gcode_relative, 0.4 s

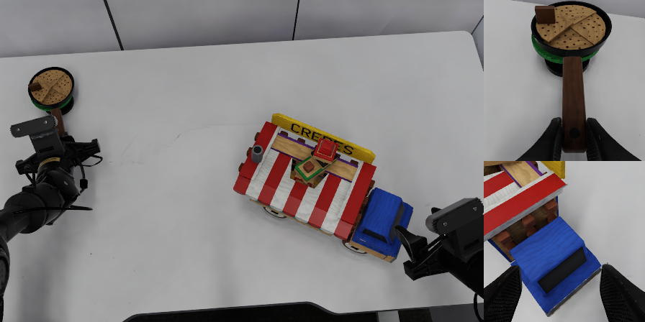R 226 -293 204, 69 28 -67, 38 -93 0, 56. L 470 304 69, 76 20 -62, 25 -97 1, 17. Camera 24 -13 940, 40 -2 -92, -6 -100 0

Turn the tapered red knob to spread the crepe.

T1 G91 G1 X0.0 Y0.0 Z0.0 A0.1 B0.0 C-0.1 S56.8
T2 G91 G1 X0.6 Y0.5 Z-3.2 A0.0 B0.0 C0.0 S0.0
